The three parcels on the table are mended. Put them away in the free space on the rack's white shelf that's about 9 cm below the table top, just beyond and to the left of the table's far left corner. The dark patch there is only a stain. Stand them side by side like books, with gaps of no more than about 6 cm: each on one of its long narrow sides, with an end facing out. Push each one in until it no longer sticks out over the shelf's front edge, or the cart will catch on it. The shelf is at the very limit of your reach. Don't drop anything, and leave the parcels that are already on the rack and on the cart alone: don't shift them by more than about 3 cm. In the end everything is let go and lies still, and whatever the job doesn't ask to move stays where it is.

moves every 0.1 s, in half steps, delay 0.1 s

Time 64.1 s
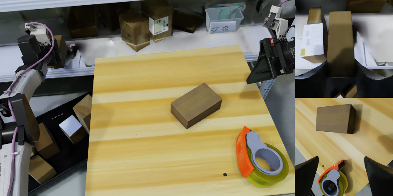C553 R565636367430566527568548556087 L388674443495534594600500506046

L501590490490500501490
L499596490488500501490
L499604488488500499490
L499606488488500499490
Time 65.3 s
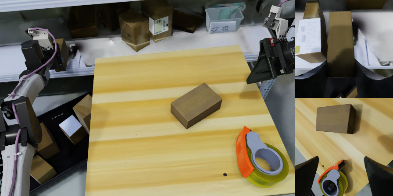C553 R565636367430566527568548556087 L388681444495534594600500506046

L501580488490500499490
L501580486490500499490
L501580486490500499490
L501574486490500499490
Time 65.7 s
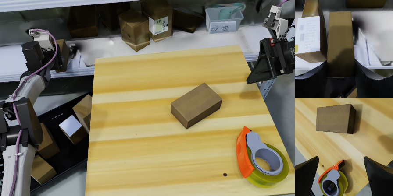C553 R565636367430566527568548556087 L388684443495534594600500506046

L501560488490500499490
L500500500500500500490
L500500500
hold
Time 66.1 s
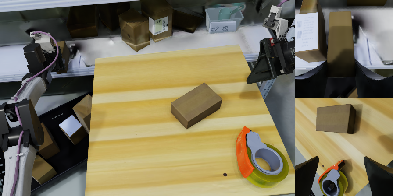C553 R565636367430566527568548556087 L388684444495534594600500506046

hold
L500502498498500500530
L500502498498500500530
L500502498500500500526
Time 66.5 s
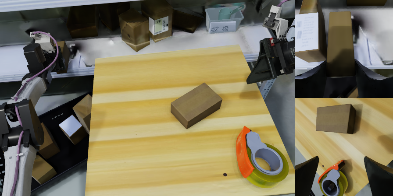C553 R565636367430566527568548556087 L388685444495534594600500506061

hold
hold
hold
hold
